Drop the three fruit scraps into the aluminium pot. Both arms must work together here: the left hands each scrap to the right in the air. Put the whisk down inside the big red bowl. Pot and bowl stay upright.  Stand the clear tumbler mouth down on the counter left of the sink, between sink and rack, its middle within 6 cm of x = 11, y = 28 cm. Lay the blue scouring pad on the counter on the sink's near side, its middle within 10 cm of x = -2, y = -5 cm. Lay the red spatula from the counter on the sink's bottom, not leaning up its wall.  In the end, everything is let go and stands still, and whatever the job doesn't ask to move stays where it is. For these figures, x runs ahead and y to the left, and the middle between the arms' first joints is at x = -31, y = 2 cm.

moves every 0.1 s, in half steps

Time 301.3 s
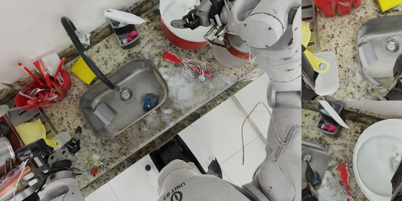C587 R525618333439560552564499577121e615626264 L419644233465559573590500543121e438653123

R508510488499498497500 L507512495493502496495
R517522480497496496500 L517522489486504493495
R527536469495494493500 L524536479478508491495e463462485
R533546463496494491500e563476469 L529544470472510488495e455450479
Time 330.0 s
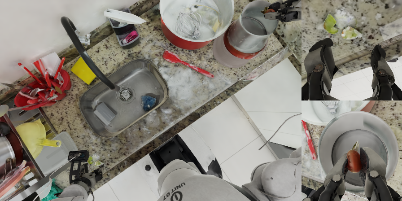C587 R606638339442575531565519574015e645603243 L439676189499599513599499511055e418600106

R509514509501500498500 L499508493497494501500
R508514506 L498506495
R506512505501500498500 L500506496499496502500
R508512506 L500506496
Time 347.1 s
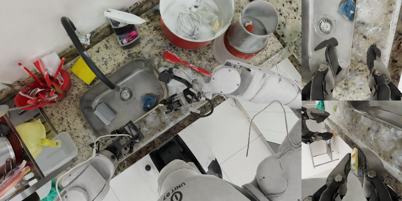C587 R510650253423553464537582543009e633618254 L481656231536583542566510425042e413609140

R547474562515504497500 L462514469493484496500
R530480542510504498500 L474508480495490497500
R530480542510504498500 L474508480495490497500
R541478548513502497500 L468510475495486497500e502504461
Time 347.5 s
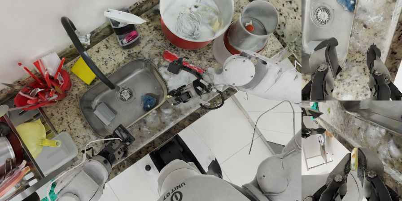C587 R516648260424557467539579547009e637614251 L476658227534584542571506430042e413608133

R549474563517506497500 L461514471494484499500e504502453
R532480543512504499500 L475510478494490499500
R533480541510504498500 L475510478495488497500
R542478546513502497500 L468510475495486497500
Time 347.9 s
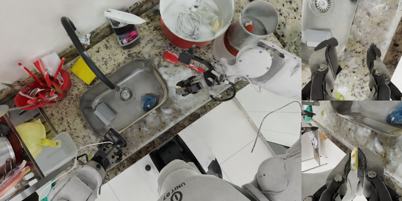C587 R526645270425561474542574552009e641608248 L468660221531586541578502438042e413608125

R550472559517504497500 L462514469494484499500
R531478541512504499500 L476508481496490500500
R534480540510504498500 L477508479495488497500
R544478545513502497500 L470510476495486497500
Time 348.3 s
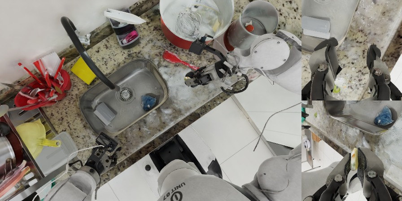C587 R534642278426565480545569557009e643605245 L462662217528587541583499445042e414606119

R552474560515506497500 L463514472494484499500
R534480540512504499500 L477508479496488500500
R533480537512504499500 L477508479496488498500
R544478545513504497500 L473512475495486497500
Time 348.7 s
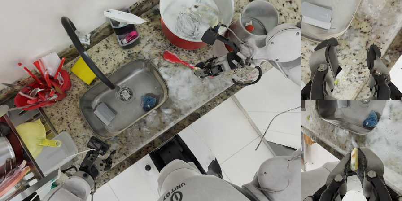C587 R542640286427567486548564561009e645602242 L456664213524588541588498453042e416603112

R554474557515506497500 L465514468492484498500
R535478538512504499500 L479510480494490499500
R535478536512504499500 L479510480496488500500
R546478542513502497500 L473514475494484499500
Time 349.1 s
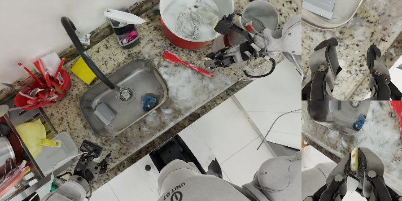C587 R551637294429570493550558564009e646600240 L450666208520590539592496461042e418601108

R556476553515506497500 L468516470494482499500
R535480536512504499500 L480510481496490498500
R538480535510504498500 L481510479496490498500
R548480542513504497500 L476512477496486500500
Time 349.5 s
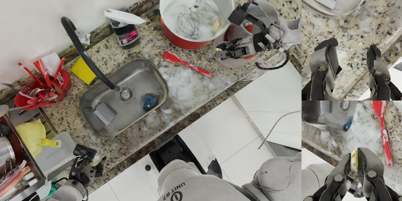C587 R559635302430572500553552567009e647598239 L445668204517591539595495470042e420599103

R559476552515506497500 L470514471494482499500
R538482535510504498500 L483510480496488498500
R536482534512504499500 L482510482497488501500
R549482541515502497500 L477512479496486500500
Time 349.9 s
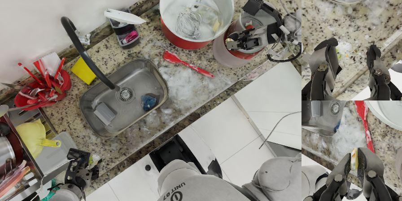C587 R568633309432573507556545570009e648597238 L440670200513592538598494479042e422597099

R560480549515504497500 L473512473496484500500
R539484533510504498500e501484494 L482508482497488501500
R540488532510504498500e501482494 L486510484497488501500
R553498536512504495500 L484512483496486503500
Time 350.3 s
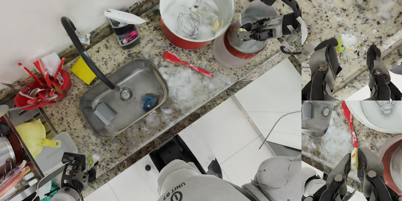C587 R578631317434574514558538572009e648595237 L436671197509592537599495489042e423595097

R562500545512506495500 L479514480495482502500
R541498530508504497500 L488508487497488501500
R541506530506504496500 L490508488497490501500
R552512535510502494500 L488510489496488503500
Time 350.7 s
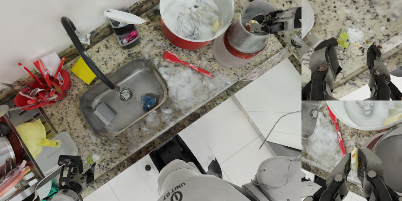C587 R588631324437575521561531573009e648595237 L432673194504593536600497499042e424594095

R560516542512504495500 L486514488498484504500
R538512526506504496500 L493510492499490502500
R534520522505502496500 L496508494497492501500
R533526524507500495500 L494508495497492501500
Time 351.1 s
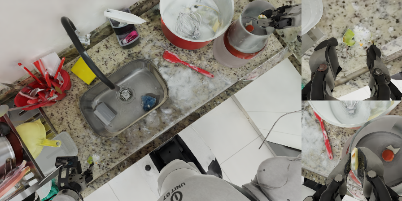C587 R597634330440575527563524574009e648596237 L430674193499594535600499506042e425594095

R535528524506502496500e497492501 L496510495499492502500
R527522518504502497500e499492502 L497508496499492502500
R527518514503502495500 L499506497
R519512512 L499506497497496501500
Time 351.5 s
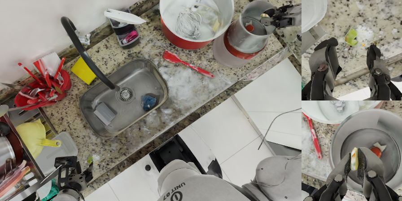C587 R602638334442576530564520574009e647595238 L429675193496594534599500511042e424594095

R513510509503502499500 L499506497
R510510507 L501506498500496500500
R512512504501500498500 L501506498
R511512505 L501506498499496502500
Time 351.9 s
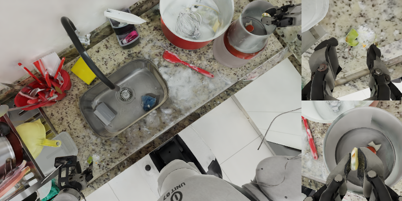C587 R604640335443575532565518574009e647595238 L428676193495594534599501514042e424594095

R509512505501500498500 L501504498
R508510506503500499500 L503504499
R507508504 L502504496
R504504500 L502504496
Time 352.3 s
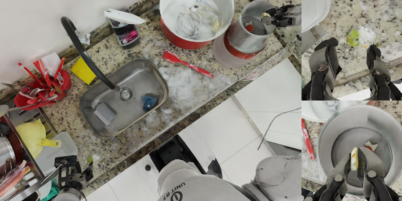C587 R605641336443575533565517574009e647596238 L428676193494594534599501514042e424595096

L501504498
hold
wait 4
R500502500501500498533 L500518500498498499500
R500500500501500498533 L502534501
